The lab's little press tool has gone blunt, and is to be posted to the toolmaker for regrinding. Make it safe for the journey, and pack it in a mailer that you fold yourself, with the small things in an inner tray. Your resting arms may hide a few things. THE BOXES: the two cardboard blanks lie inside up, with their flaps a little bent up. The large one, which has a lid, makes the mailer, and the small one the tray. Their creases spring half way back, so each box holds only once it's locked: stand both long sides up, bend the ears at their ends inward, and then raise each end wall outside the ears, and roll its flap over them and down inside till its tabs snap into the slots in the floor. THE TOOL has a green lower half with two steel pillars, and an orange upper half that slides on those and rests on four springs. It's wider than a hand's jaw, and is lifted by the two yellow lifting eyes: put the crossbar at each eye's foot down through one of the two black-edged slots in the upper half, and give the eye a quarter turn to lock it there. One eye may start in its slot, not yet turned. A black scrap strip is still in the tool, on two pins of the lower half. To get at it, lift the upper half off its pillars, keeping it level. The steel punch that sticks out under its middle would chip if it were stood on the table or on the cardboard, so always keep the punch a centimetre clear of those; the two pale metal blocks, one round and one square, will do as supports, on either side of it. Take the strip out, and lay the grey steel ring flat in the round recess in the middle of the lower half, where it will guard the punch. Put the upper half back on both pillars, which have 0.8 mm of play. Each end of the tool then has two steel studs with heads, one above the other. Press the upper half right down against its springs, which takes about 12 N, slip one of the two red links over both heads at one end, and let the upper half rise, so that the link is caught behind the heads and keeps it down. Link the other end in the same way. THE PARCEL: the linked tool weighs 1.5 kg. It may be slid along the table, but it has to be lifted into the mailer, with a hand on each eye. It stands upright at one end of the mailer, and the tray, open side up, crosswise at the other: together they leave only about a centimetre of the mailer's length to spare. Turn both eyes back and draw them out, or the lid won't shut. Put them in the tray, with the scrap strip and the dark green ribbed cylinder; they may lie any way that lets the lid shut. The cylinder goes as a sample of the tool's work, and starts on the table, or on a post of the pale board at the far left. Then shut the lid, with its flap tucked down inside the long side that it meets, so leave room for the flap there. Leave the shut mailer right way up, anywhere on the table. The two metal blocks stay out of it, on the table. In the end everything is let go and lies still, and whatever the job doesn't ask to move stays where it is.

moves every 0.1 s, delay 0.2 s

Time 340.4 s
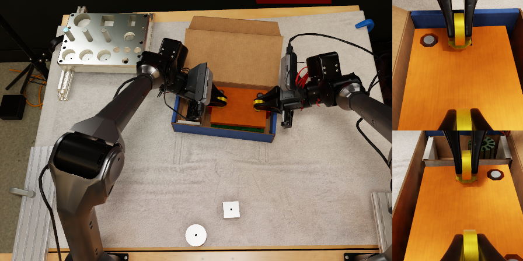C568 R521694344413549510511499599008 L502693346579560491489500401009

R500505498 L498505499
R501505498 L498505499
R501505498 L498505499
R501504498 L499505499
R501504498 L499504499
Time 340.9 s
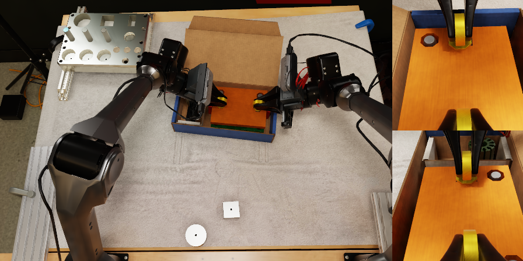C568 R521694344413549510511498599008 L502693346579561491489500401009

R500504498 L499504499
R500504498 L499504499
R500503499 L499504499
R500504499 L499504499
R500503499 L499503499
R500503499 L499503499
R500503499 L499503499
R500503499 L499503499
R500503499 L499503499
R500503499 L499503499
R500503499 L499502500
R500502499 L499502500
R500502499 L499502501499492501492
R500502499 L500502502499484501492
R500502499 L499502502499478500492
R500502499 L498502504499475500492
L498502504499474499492
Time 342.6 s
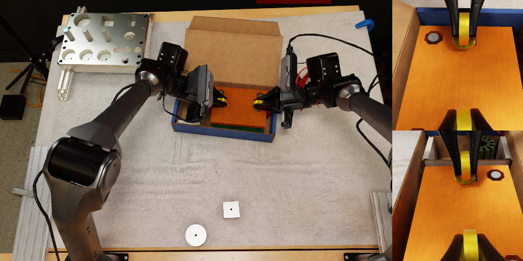C568 R521694344413549511511498599008 L502693346579561499498500400009

L497502504499474500492
L497502504499474500492
L497502504499474500492
L497502504499474499492
L497502504499473499492
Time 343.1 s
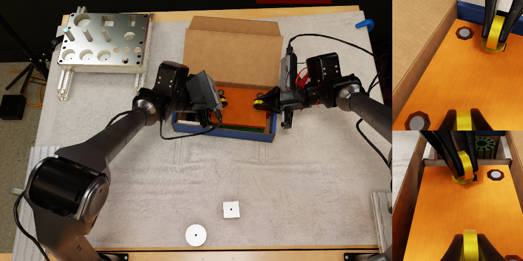C568 R521694344413549511511498599008 L502693346575561526532500405009

L497502504499473499492
L497502504499473500492
L497502504499474500492
L497502504499474499492
L496503504499474499492
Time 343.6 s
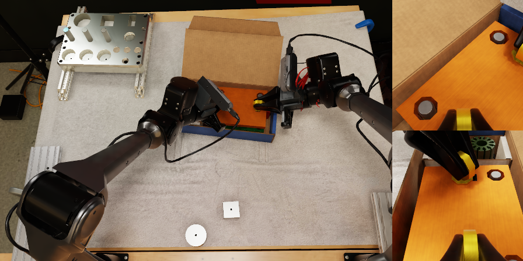C568 R521694344413549511511498599008 L501693347561561550563500423009

L496503504499473499492
L497503503499473499492
L497503502499473500492
L497503503499474500492
L497502504499474500492
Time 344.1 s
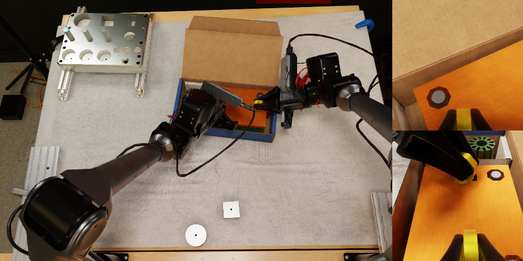C568 R521694344413549511511498599008 L501693348540561568586500450009

L497502506499474500492
L497502506499474499492
L498501506500482500492
L498500505500490500492
L499500504500496500492
